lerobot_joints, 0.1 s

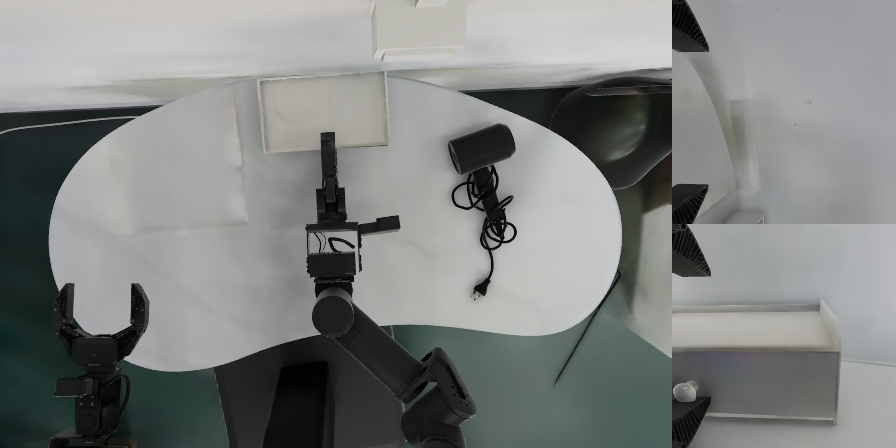R joints -7 -20 40 -96 -113 -45 -10, 560 -182 65, 95 -7 -31, -31 2 -95, 101. L joints 46 15 7 -148 12 22 0, 374 235 207, 96 -12 -25, -13 -99 -4, 108. Camera 570 -206 1166, -16 3 -99, -12 -99 -1
{"right_j1.pos": -7.4, "right_j2.pos": -20.4, "right_j3.pos": 40.5, "right_j4.pos": -96.0, "right_j5.pos": -112.9, "right_j6.pos": -45.5, "right_j7.pos": -10.1, "right_grip.pos": 93, "left_j1.pos": 46.1, "left_j2.pos": 14.8, "left_j3.pos": 6.7, "left_j4.pos": -148.4, "left_j5.pos": 12.0, "left_j6.pos": 22.5, "left_j7.pos": 0.4, "left_grip.pos": 100}

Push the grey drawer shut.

{"right_j1.pos": -6.7, "right_j2.pos": -20.5, "right_j3.pos": 40.5, "right_j4.pos": -96.5, "right_j5.pos": -112.7, "right_j6.pos": -45.5, "right_j7.pos": -9.7, "right_grip.pos": 91, "left_j1.pos": 46.1, "left_j2.pos": 14.8, "left_j3.pos": 6.7, "left_j4.pos": -148.4, "left_j5.pos": 12.0, "left_j6.pos": 22.5, "left_j7.pos": 0.4, "left_grip.pos": 100}
